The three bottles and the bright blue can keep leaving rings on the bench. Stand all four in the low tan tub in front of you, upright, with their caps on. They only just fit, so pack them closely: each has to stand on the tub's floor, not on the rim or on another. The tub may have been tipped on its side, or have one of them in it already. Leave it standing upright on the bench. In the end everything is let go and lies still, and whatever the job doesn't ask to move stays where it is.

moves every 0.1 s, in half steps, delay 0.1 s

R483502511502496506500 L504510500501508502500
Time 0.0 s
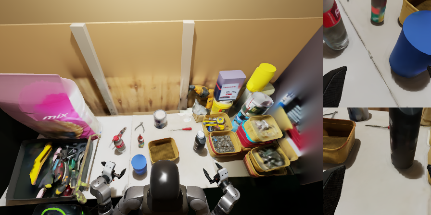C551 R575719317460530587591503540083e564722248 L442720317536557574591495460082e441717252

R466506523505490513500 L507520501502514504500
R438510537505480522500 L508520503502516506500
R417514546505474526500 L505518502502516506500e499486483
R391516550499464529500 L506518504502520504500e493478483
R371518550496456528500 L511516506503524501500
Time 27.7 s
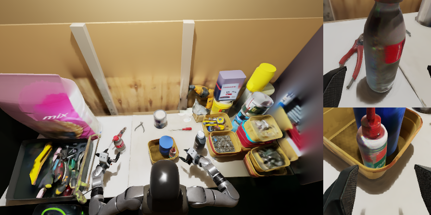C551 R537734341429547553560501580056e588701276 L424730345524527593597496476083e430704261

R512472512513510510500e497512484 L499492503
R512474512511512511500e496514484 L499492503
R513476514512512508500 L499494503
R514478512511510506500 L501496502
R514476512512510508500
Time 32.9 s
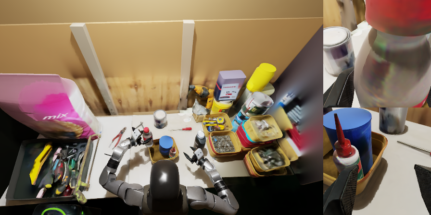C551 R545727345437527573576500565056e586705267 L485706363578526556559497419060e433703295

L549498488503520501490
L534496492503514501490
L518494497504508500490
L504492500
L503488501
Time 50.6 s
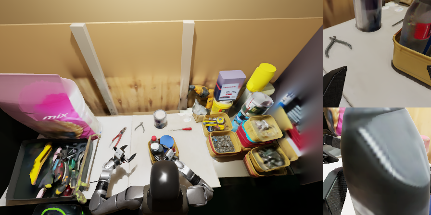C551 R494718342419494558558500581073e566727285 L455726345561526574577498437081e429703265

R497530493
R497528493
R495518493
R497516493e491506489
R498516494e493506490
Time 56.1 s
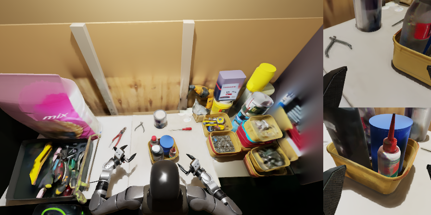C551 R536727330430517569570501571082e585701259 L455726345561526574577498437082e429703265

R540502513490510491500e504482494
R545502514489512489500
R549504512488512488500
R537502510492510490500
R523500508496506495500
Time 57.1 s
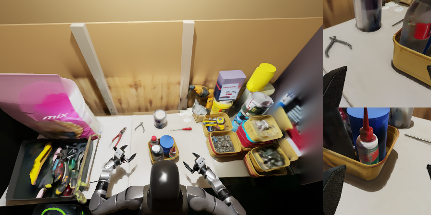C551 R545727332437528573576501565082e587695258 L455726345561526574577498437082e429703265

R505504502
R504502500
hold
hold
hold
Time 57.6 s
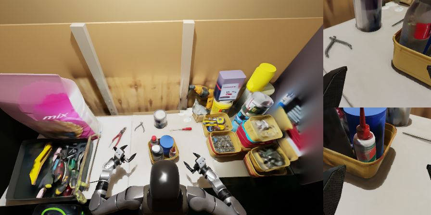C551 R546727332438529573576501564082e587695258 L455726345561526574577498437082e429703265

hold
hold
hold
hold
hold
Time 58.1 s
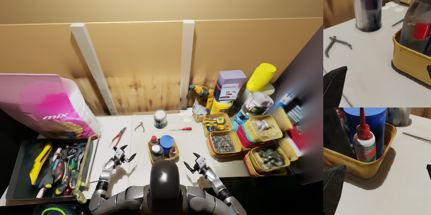C551 R546727332438529573576501564082e587695258 L455726345561526574577498437082e429703265

hold
hold
hold
hold
hold
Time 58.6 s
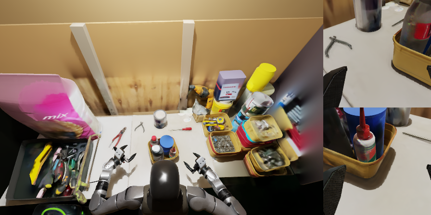C551 R546727332438529573576501564082e587695258 L455726345561526574577498437082e429703265

hold
hold
hold
hold
hold
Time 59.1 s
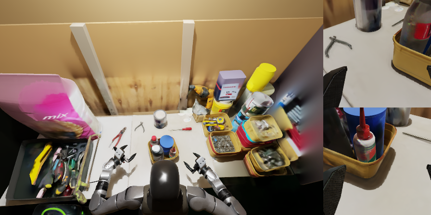C551 R546727332438529573576501564082e587695258 L455726345561526574577498437082e429703265

done
